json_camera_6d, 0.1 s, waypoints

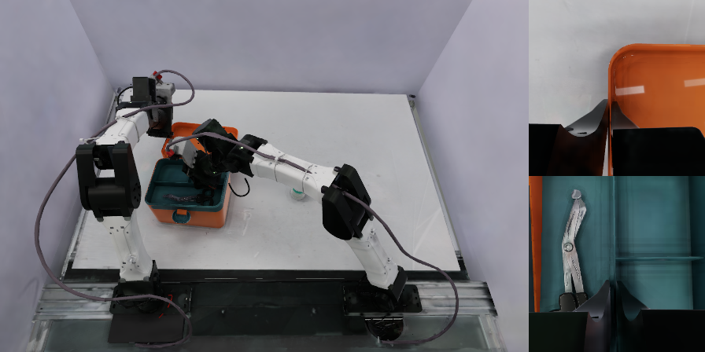R -188 21 923, -74 30 60, 11 -83 54, 2. L -301 -136 1054, 8 -8 99, 100 6 -7, 2. Camera 940, 3 -52 -85
{"right": {"position": [-0.188, 0.021, 0.923], "rotation": [-0.662, -0.468, -0.585, 0.108, -0.833, 0.543], "gripper": 0.002}, "left": {"position": [-0.301, -0.136, 1.054], "rotation": [0.056, -0.995, -0.082, 0.995, 0.062, -0.074], "gripper": 0.002}}

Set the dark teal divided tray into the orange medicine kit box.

{"right": {"position": [-0.191, 0.027, 0.934], "rotation": [-0.648, -0.463, -0.604, 0.120, -0.846, 0.520], "gripper": 0.000}, "left": {"position": [-0.304, -0.137, 1.054], "rotation": [0.054, -0.995, -0.083, 0.996, 0.059, -0.066], "gripper": 0.000}}
